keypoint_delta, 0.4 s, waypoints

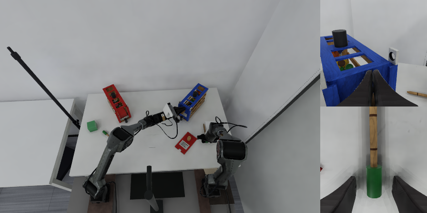R 276 1018 420, 1 100 9, 100 -1 -1, 41. L 127 899 585, 92 1 38, 38 0 -92, 0. Camera 1032, -2 83 56, 100 2 0

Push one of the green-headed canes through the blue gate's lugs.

R500500500540500500459500501 L500507500500499500500499500
